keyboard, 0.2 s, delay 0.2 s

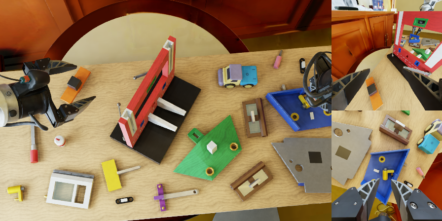R 351 931 317, -5 100 8, -48 -9 87, 28. L -184 874 325, 74 53 43, 50 0 -86, 79. Camera 1064, 0 96 29, 100 0 0

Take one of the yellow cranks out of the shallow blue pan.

R> d1 f13 w1 x1
